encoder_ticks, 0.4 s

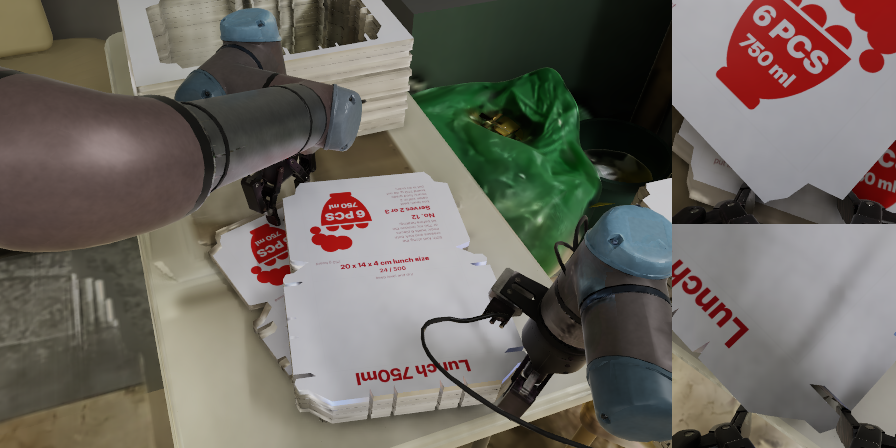R joints 84 -82 137 -150 -82 120, 419 -179 21, 9 12 -99, 82 -57 1, 71. L joints 70 -43 70 -114 -99 -74, 737 141 20, -9 -12 -99, -82 58 0, 69. Camera -6 37 734, 71 2 -71, 3 -100 0
3003,1112,3609,343,1115,3412,71,2850,1562,2841,750,925,1212,69

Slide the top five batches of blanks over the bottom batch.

3016,1132,3601,320,1128,3424,70,2841,1555,2858,738,913,1199,70
